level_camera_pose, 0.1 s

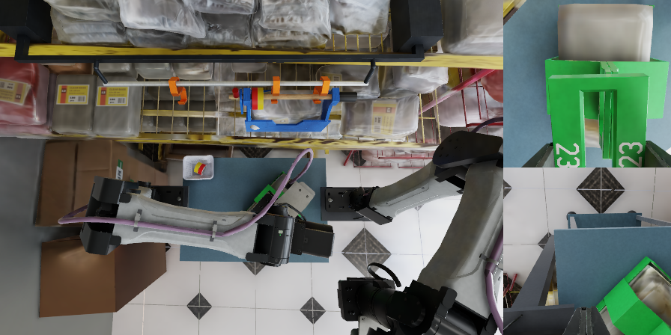R 195 561 -193, -10 98 -17, -100 -10 1, 0. L 52 627 -27, 12 98 18, 75 3 -66, 46. Camera 775, -2 99 13, 100 2 0
R549640202490598483400490501000 L513657243512598518575503434046

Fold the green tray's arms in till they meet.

L515659243513598515574500433000
